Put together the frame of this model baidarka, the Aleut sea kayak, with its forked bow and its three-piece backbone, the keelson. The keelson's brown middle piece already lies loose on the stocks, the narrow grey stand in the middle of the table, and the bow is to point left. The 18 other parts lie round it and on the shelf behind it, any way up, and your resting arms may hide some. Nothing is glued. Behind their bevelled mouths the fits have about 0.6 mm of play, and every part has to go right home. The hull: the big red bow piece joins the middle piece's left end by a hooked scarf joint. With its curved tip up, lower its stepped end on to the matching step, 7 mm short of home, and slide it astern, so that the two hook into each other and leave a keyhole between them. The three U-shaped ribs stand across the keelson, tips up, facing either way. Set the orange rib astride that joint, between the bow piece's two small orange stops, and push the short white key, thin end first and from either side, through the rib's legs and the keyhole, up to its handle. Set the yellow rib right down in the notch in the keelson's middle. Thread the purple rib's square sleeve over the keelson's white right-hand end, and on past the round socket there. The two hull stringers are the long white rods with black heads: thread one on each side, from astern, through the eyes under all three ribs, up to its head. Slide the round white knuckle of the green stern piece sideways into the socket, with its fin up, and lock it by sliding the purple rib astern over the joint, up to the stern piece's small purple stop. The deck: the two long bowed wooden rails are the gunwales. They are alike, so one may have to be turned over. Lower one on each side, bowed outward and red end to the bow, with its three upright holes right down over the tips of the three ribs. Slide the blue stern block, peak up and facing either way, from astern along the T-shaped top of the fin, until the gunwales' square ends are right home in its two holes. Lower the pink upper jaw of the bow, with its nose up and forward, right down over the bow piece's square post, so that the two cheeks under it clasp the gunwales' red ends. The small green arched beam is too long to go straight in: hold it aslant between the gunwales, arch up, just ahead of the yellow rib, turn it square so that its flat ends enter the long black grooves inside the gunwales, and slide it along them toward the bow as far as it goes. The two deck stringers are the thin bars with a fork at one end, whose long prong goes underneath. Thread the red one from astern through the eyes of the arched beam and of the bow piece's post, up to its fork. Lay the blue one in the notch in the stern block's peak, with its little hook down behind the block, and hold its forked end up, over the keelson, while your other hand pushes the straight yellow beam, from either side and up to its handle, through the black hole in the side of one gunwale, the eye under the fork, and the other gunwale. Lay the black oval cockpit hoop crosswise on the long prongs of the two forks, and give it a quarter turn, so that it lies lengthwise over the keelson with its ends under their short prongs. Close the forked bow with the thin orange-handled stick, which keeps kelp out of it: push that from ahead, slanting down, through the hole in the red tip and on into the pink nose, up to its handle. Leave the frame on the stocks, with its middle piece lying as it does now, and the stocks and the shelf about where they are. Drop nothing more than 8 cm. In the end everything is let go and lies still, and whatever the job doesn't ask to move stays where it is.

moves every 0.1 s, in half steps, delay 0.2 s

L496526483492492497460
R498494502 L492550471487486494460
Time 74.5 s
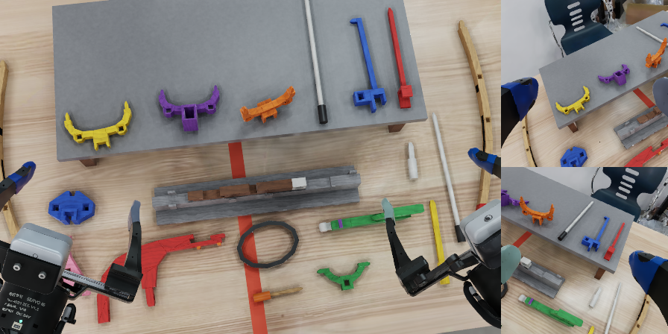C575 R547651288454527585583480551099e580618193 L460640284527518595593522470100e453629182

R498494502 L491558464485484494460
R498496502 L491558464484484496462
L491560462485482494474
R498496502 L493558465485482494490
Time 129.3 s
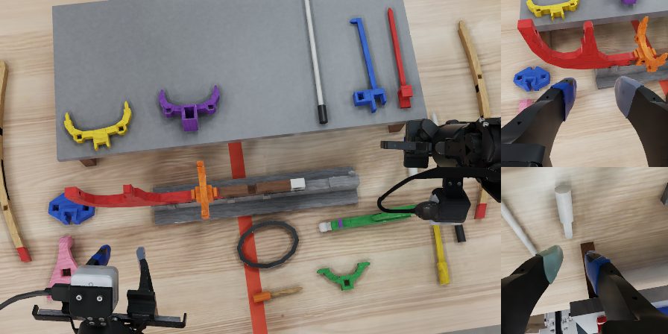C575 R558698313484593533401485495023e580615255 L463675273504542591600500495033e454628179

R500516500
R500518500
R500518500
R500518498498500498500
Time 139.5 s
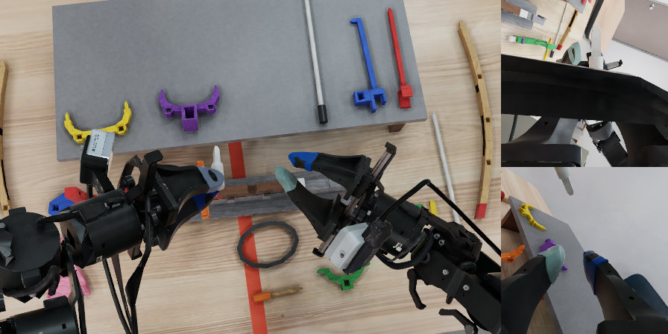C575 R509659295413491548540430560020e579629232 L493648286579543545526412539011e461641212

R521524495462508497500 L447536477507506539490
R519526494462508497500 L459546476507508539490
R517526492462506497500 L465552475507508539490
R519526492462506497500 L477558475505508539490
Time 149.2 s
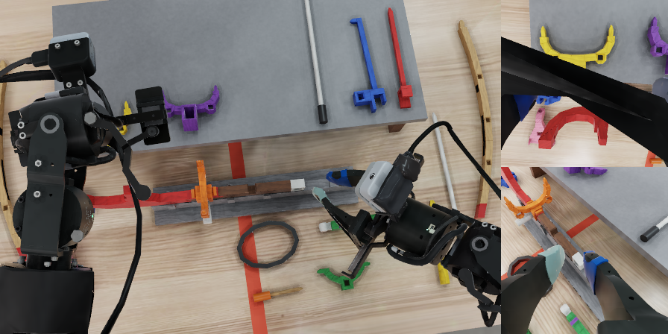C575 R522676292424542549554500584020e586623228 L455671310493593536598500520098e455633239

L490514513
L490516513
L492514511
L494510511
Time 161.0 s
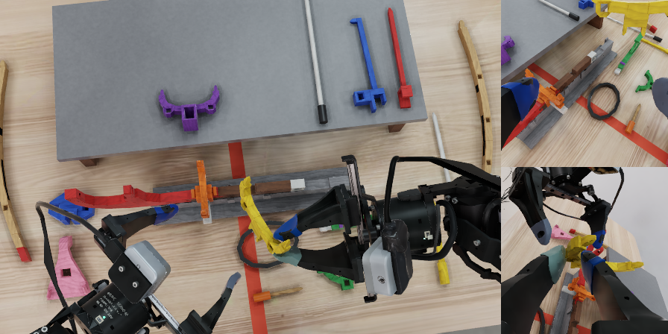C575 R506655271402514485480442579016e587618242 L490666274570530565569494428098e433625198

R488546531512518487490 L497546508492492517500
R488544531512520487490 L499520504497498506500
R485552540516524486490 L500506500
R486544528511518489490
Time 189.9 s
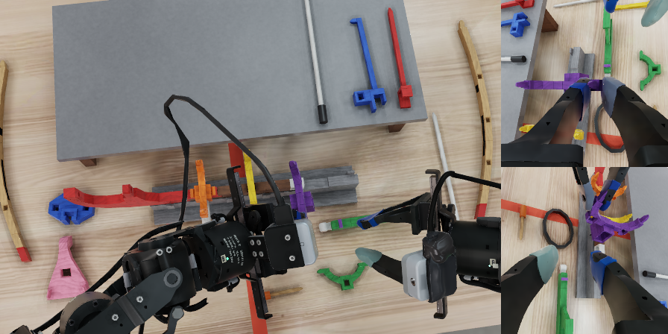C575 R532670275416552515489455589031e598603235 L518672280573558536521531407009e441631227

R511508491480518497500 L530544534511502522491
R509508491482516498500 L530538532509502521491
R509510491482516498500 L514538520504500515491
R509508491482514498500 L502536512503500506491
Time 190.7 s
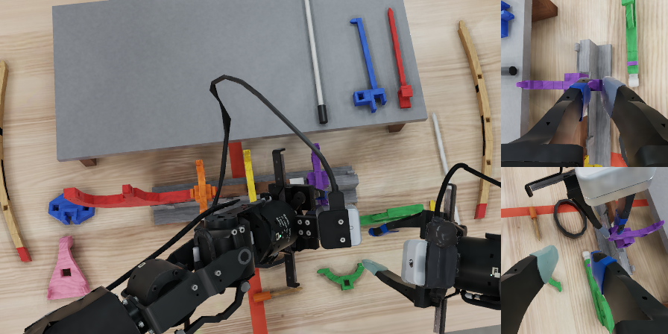C575 R535673272421557521509478597031e599601233 L525686290561568541512543411009e454634236

R509508491480518497500 L501506494
R511510489482516498500 L503502496
R509508489482516498500 L503504496
R512512487478518495500 L503502496
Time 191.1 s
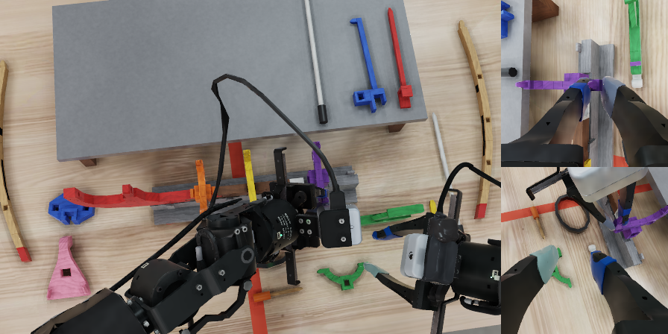C575 R536674271423560523519488597031e599600233 L525687290561567541512544411009e456635235

R509508489480516497500 L503502496
R507504493490508499500
R503502494
R503502494
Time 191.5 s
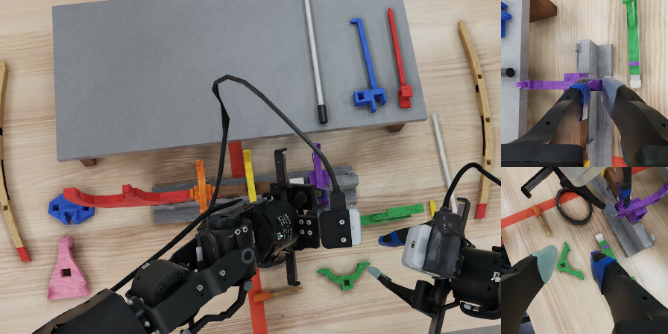C575 R537675270426563524530499595031e599599232 L526687290561568541512543411009e456635235

R503502496
R503502496
R503502496
hold
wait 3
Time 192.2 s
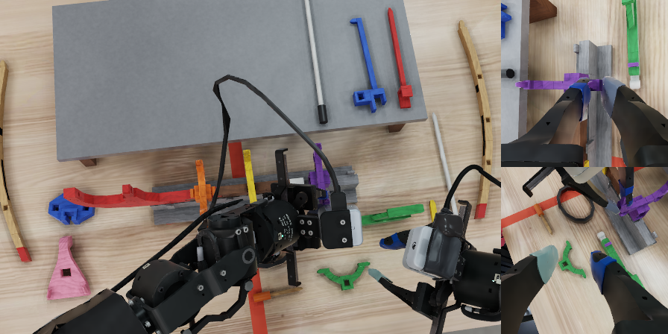C575 R538676269427564524530500595031e599599232 L526687290561568541512543411009e456635235

L498506500
L496510497498500502491
L492510497
L493506495
L492504497
L494502497
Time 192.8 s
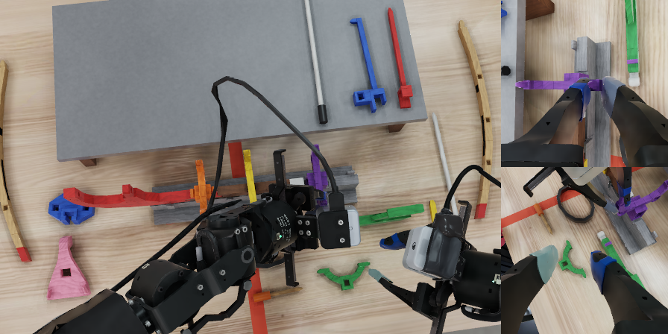C575 R538676269427564524530500595031e599599232 L525688290561568540512543410009e456635235

L498502500
hold
L496498503
L491498505502498502491
L488498502
L484498500
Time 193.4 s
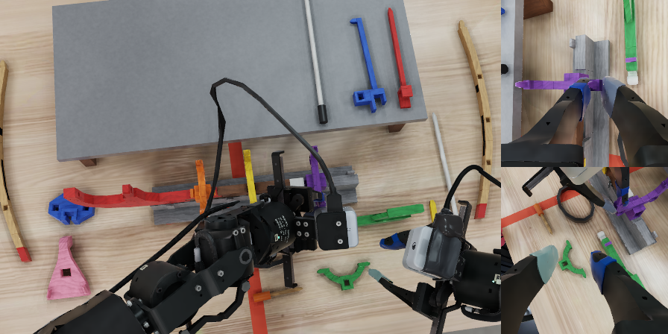C575 R538676269427564524530500595031e599599232 L525688289561568540512542410009e455635235

L486500496
L486500496
L486500498
L484500500
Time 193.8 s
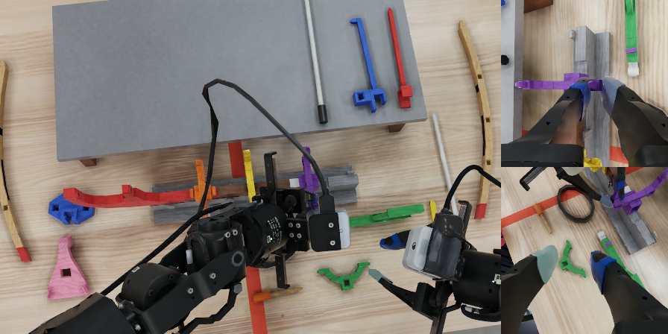C575 R538676269427564524530500595031e599599232 L522688289560569541511543410009e454635234

L492500501
L496500499
hold
hold
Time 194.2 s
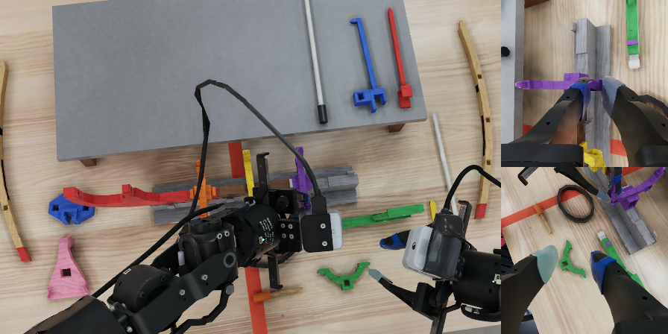C575 R538676269427564524530500595031e599599232 L520689289560569541512543411009e452635234

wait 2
L492500499
L488500498
L484500498
L490500497
L488500496
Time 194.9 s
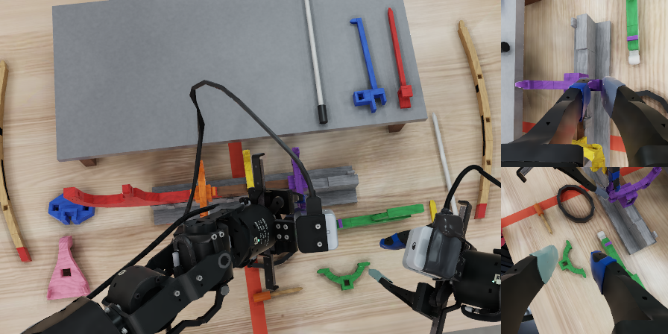C575 R538676269427564524530500595031e599599232 L518689289560569541512543411009e451634233

L488500498
L484500498
L490500499
L490500499
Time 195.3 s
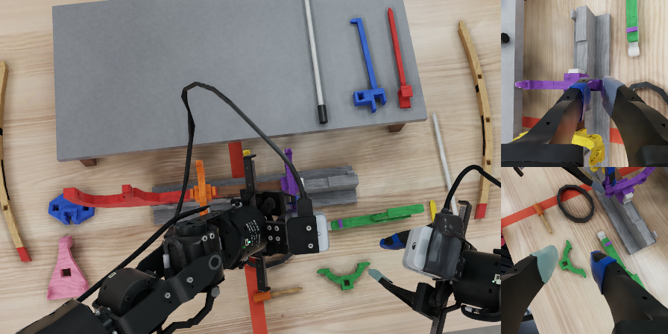C575 R538676269427564524530500595031e599599232 L516689288560569541512543411009e449634232

L488500498
L484500498
L488500498
L494500499
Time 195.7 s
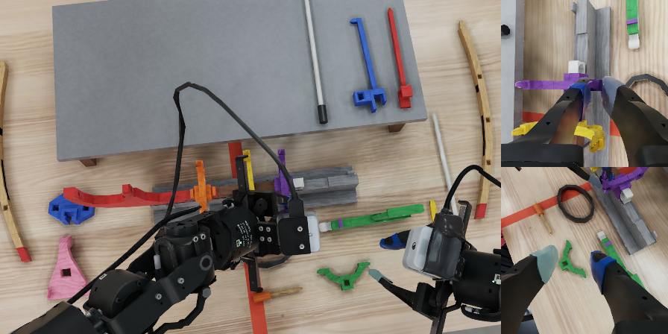C575 R538676269427564524530500595031e599599232 L514689288560569541512543411009e447633232

L498502500
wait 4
L498500500500500500525
L498500500500500500525
L500500500500500500519
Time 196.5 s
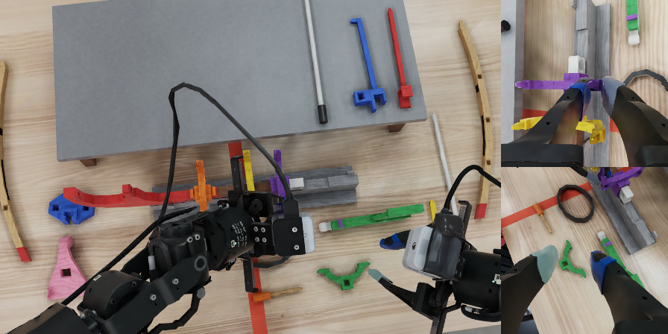C575 R538676269427564524530500595031e599599232 L513688288560569541512543411012e446633232

hold
hold
hold
hold
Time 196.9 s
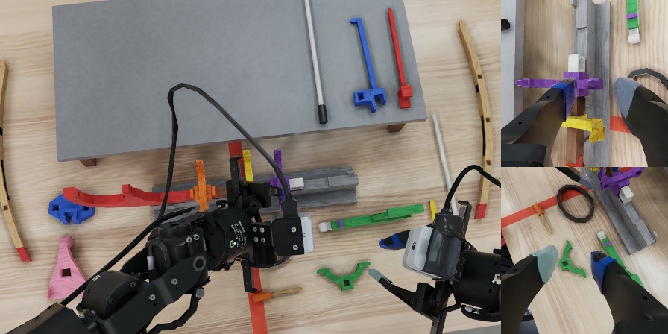C575 R538676269427564524530500595031e599599232 L512689288560569541512543411033e446633231

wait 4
R493500523497514496495 L493476493
R488500545491530493495 L483450488
R478492558493536495500 L477440493495492493500
R476490561495534495500 L474444497487484488500
R476490561495534495500 L463458503484478486500
R478490562495536495500 L455468508484476486500
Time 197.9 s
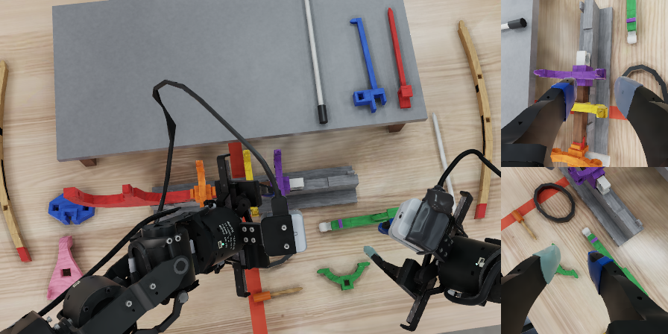C575 R537677276437570533549504587027e598602233 L509680286561568541517539409033e441631229

R476490561495536495500 L446476509482476486500
R476490561493536495500 L448474509480478483500
R476490561493536495500 L444472509480478483500
R476488561495536495500 L442470509482478484500
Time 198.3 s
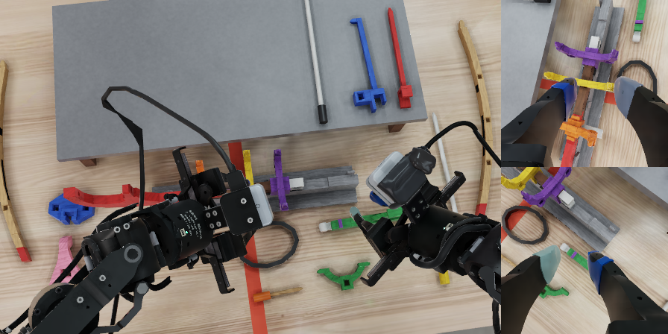C575 R534677287452576543571505571027e595608235 L500674287562567541535523409033e436628225

R478490562495536495500 L443466501482480482500
R480492564495536495500 L446462495480480481500
R482492564493538495500e443546533 L466478496489488491500
R482492562493536495500e439542534 L488494500
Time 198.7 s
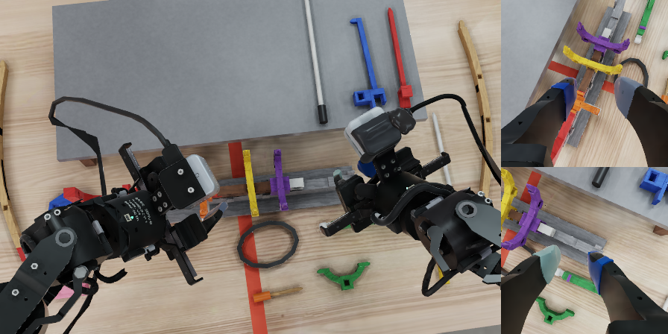C575 R530676297467581548586505550027e588616241 L490667288565564542551504414033e431625221

R485492540496524497500 Le493490507
R487494537498520498500 Le491488509
R491498535497522496500 L497498504
R489494539497520496500 L497496506
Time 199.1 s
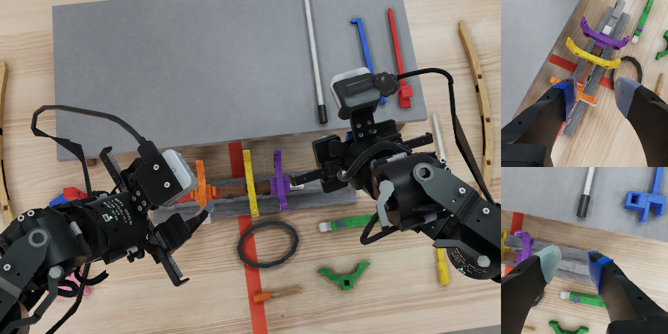C575 R527675306481585550595504531027e579623246 L487666287565563541554499416033e428622220

R490496527498512498500e462518509 L499498504
R495502522498510498500e466522500
R494510513496510501500
R495512509496508499500
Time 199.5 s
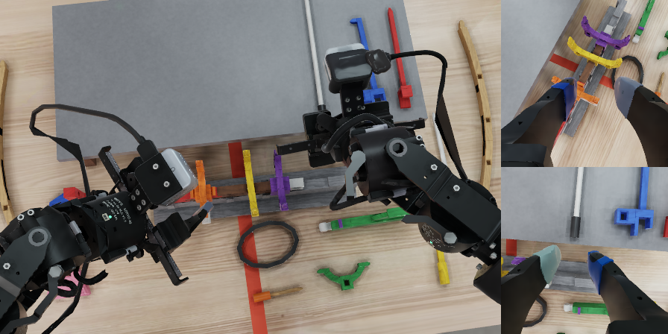C575 R526674312489586551598501520027e572625250 L487665287565563542554500416033e428621220

R496510514498508500500
R496506516498508500500e470516498 Le493490507
R496504518500508498500e466518496 Le493490507
R495506509500506502500
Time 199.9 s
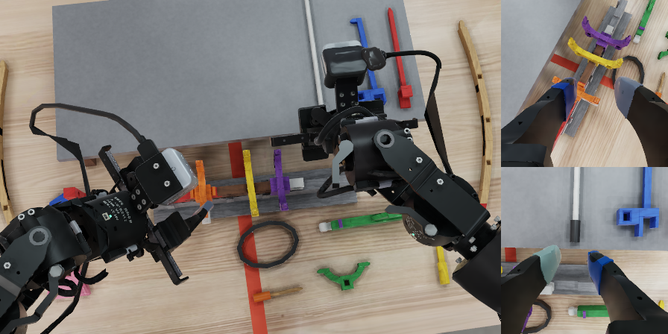C575 R525677314493587549599500514027e568628250 L487665288565563542554500416033e427621221

R496510499
R498504500
hold
hold
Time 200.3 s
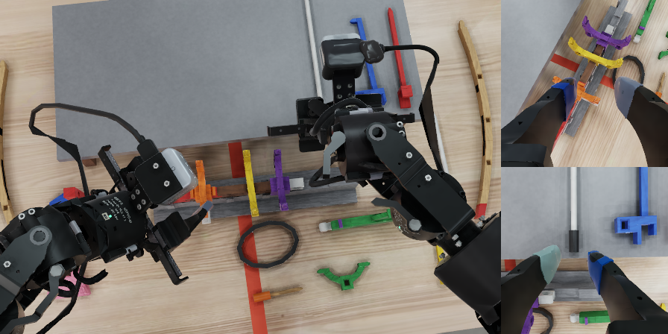C575 R525677315494587549599500511027e564629250 L487666288565564542554500416033e427620221

hold
hold
hold
hold
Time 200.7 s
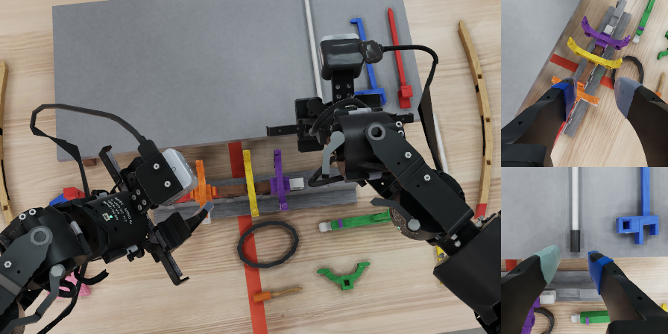C575 R525677315494587549599500511027e564630250 L487666287565563542554500416033e427620221

R500512502
R501524504
R501526504
R502524500
R500518502e477514489
R500516502e476514487
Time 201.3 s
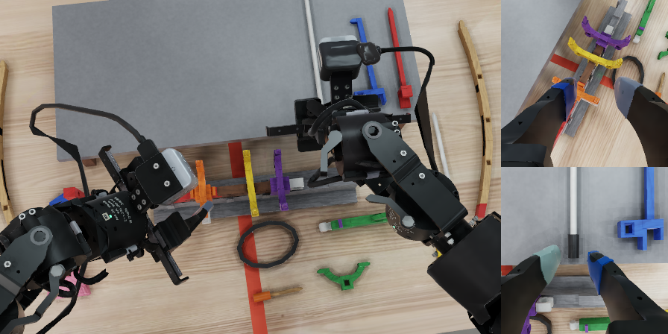C575 R525681317494587549599500511027e562630250 L487666288565563542554500416033e427620221

R498518500
R500520500
R501516504
R500508502498500500474
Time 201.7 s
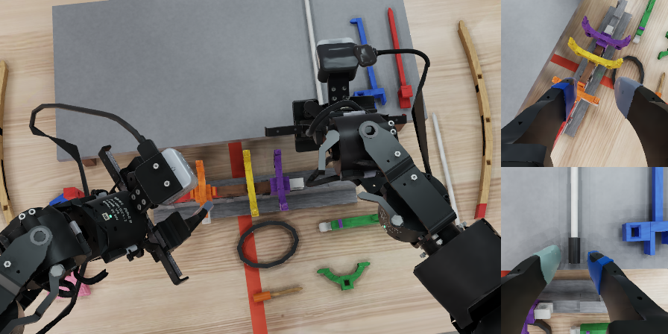C575 R524684317494587549599501511027e559632248 L487666288565563542554500416033e427620221

R500502502500500500474
R500498502500500500487e493504495
R498500500500500500491
R500500498500502500491
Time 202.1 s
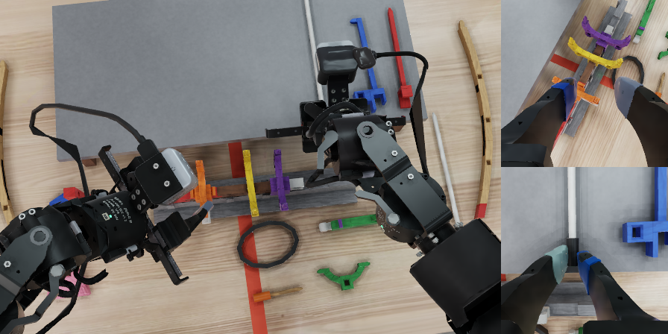C575 R525685318494587549599500511010e558632248 L487666288565563542554500416033e427620221

R501504494498500500491
hold
hold
hold
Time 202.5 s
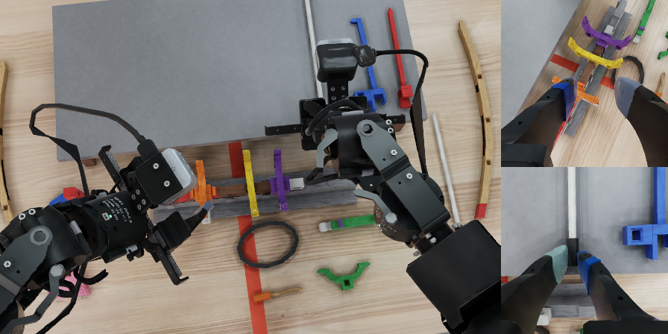C575 R524685318494587549599501511010e558633248 L487666288565563542554500416033e427620222

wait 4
R500470498 L509516507488492498467
R503440494 L519532513476484497467
R502448502 L517526510482488498481
R507464495506484499491 L517528510480488499500
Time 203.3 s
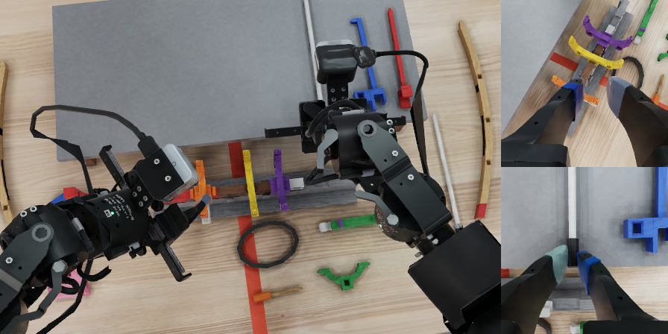C575 R525683316494588547599501511010e559633248 L488667288564565541557495418010e428621223

R514468482506468497491e535500476 L520536515474482499500
R524476471509462495491e549498466 L528542516470480496500
R527488465506462497491 L524546515470478498500
R530494468506462497491 L520548515470478498500
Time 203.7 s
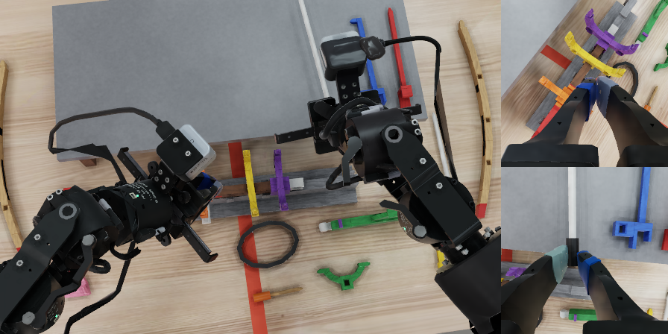C575 R527675314489587549597498526010e565631246 L492673291561570537566482427000e434626227

R534494472509462495491 L521548513470478498500
R538498475507462495491 L513556508480486499500
R539498477507462495491 L508562503490494499500
R545496484507464495491 L500542498
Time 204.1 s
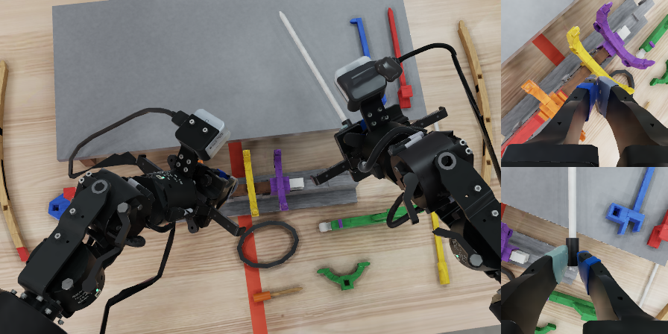C575 R533675308478585547586494551010e576629240 L496683294557576532575468443000e441630232

R545498484506464497491 L501518496
R546498488506464497491 L504502499
R548500488505464495491 L504498499
R549502492505464495491
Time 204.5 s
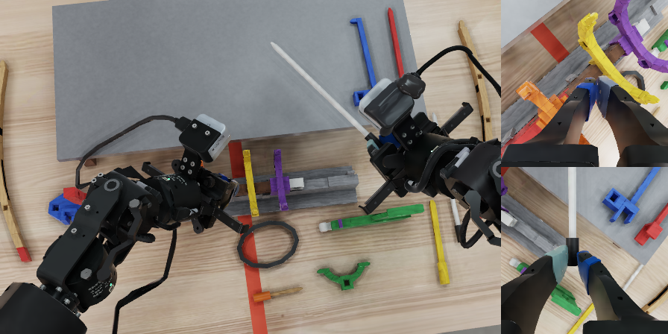C575 R541674304467584544568489572010e585622236 L496689294556577530577466446000e444631234

R549502494507464495491
R551508499507464495491
R548512502505464495491
R545518508505466495491
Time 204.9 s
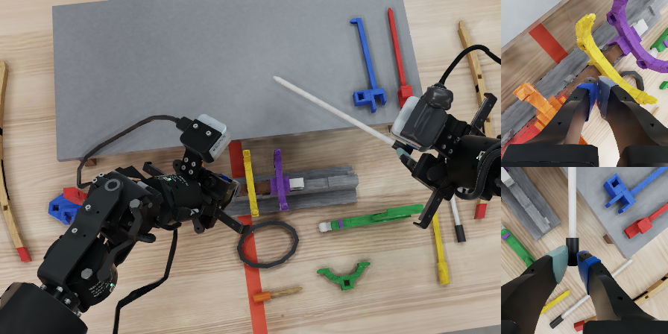C575 R549674302459583537546484587010e591616236 L496689294556577530576465446000e445631234

R540520517507466495491e502470543
R532526520504464497491e496466558
R533530525505464493491
R527530528507466493491
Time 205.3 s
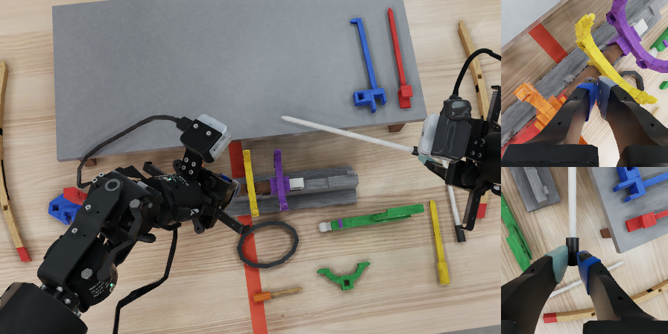C575 R556679303452583528520479596010e591612240 L496689294556577530576465445000e445631234

R509528523504470499491
R505520521504480501491
R502516518504490499491
R496514512502494498491
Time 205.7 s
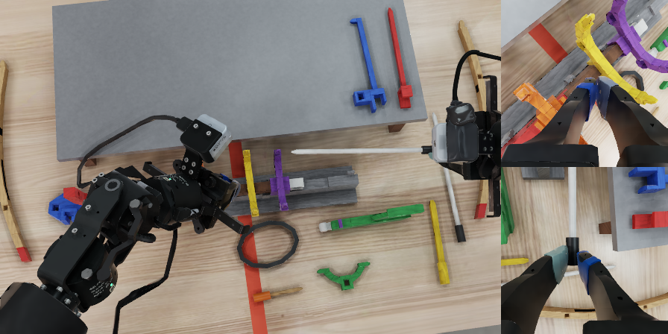C575 R561685307450584519496476597010e587611250 L496689294556577530576465445000e445631234

R489512507502494500491
R491510509
R493508507502496500491
R493508507502496500491
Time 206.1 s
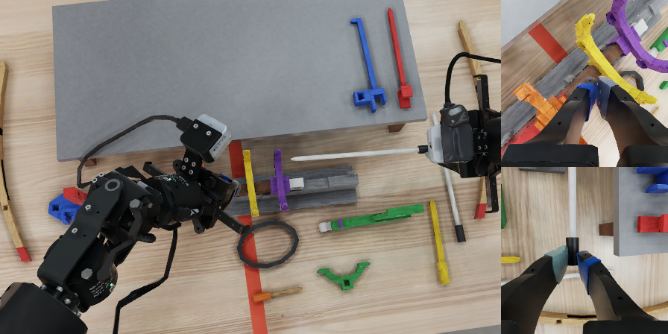C575 R561689308450585517491475597010e583613254 L496689294556577530576465445000e445631234

R491508507502496502491
R493504507
R497498508
R499494508
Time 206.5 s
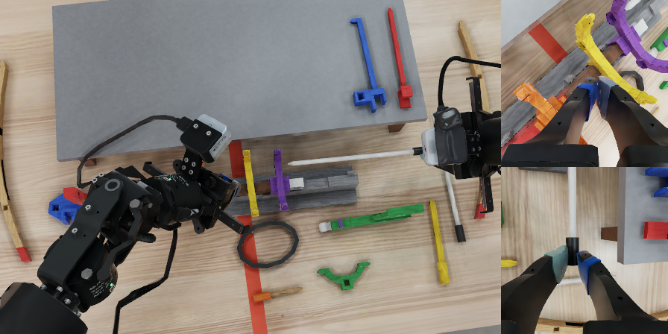C575 R560691308450585516489476596010e580614255 L496689294556577530576465445000e445631234

R497494506
R497494506
R497496506
R497496506
hold
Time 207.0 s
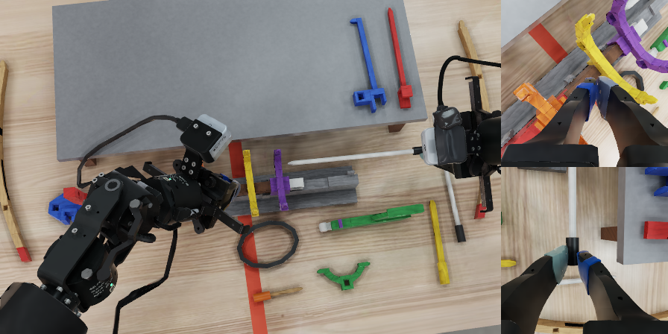C575 R560691308450585516489475596010e580614256 L496689294556577530576465445000e445631234

hold
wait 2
R494502499 L502506500
R488504498 L504510501
R488506496502500500491 L502512500
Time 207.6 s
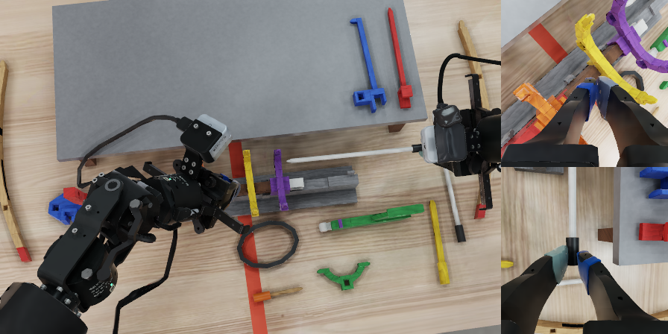C575 R559691309449585516489475596010e580614256 L496689294556577530576465445000e445631234

R490504497 L500508500
R497504496
R501504496
R503504496
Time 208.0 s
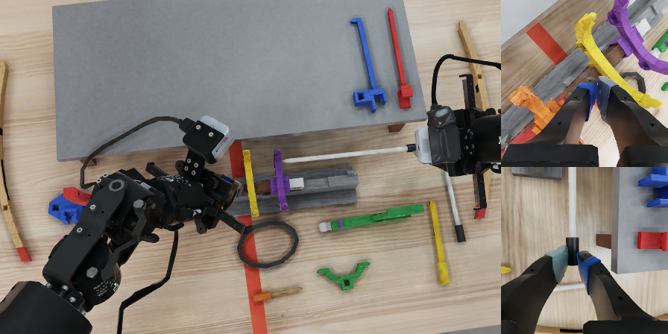C575 R558691309449584517488473596010e580615256 L497690294556577530576465445000e446631234

R503504496
hold
hold
hold
hold
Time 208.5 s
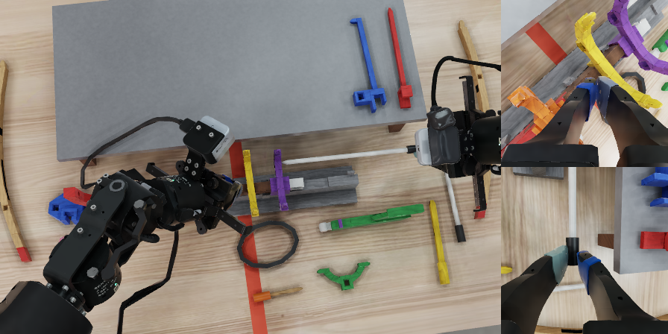C575 R558692309449584517488474596010e580615255 L497691294556577530576465445000e446631234

L500502500
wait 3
L500510500
L500512500
L496510497
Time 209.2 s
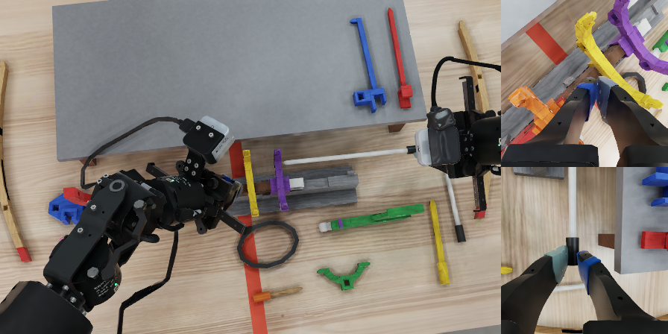C575 R558692309449584517488474596010e580615255 L497691294557576530576465445000e446632234

L497508496
L497508496
L495508495
L495508495
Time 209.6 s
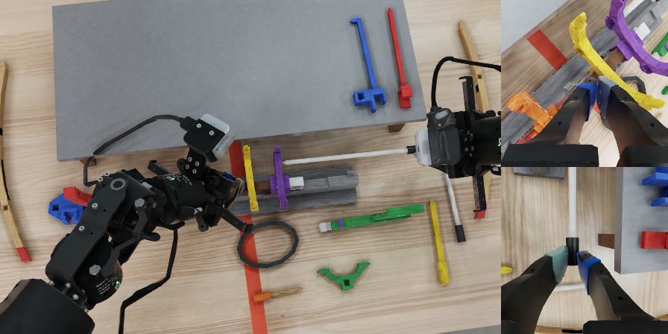C575 R558692309449584517488474596010e580615255 L498691295558575531576465445000e446632235

L495508495
L495506495
L497506496
L495506495
L495506495
L495506495
L497506496
L499504496
L497504496
L496504497
L498504498
L498504498
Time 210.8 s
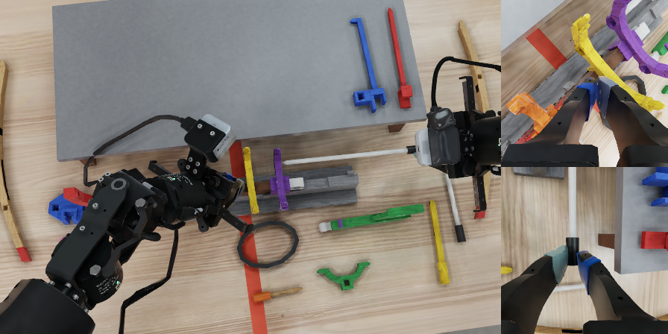C575 R558692309449584517488474596010e579615256 L498691295558576531576465445000e446632235

R499500504494498501491 L496504497
R499502506490496501491 L496502497
R501500510494498499491 L496502497
R501498508
R502498502
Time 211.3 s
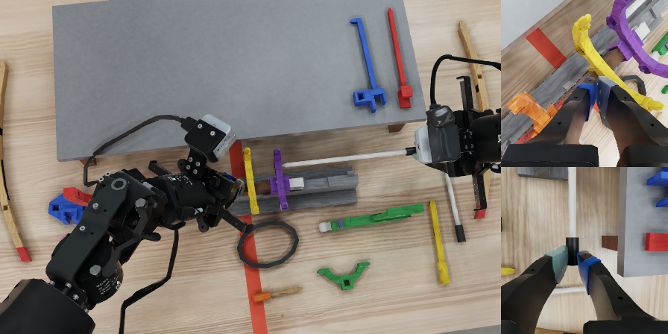C575 R557692309448584513487477597010e577615258 L498691295557576531576465445000e446632235

R500496502
R500496502
hold
hold
L498502498
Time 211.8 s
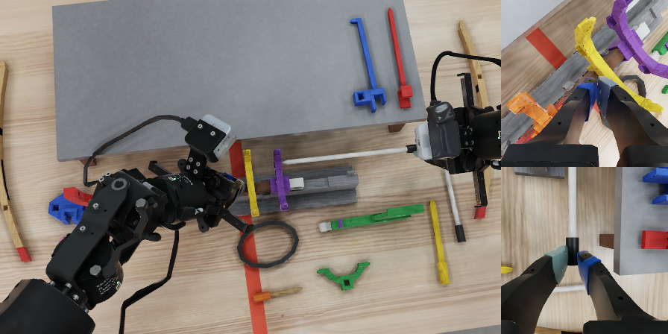C575 R558692309449585513488478597011e576615259 L498691295557576531576465445000e446632235

L498504498
R500498498506500501491
R499498496512502502491 L498504498
R501502492508502501491 L498504498
R501504490
L500502498
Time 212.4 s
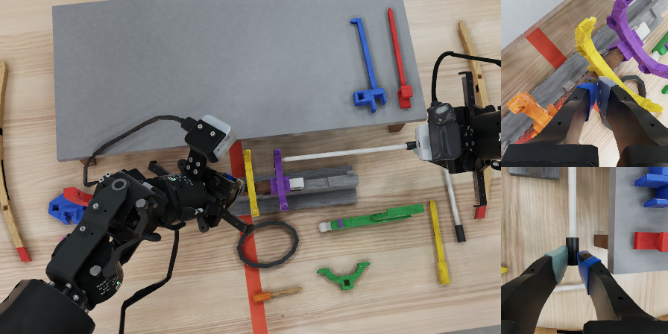C575 R558691310448584517488473596011e578615257 L498691295557576531576465445000e446632235

hold
L498502498
L500500500
hold
hold
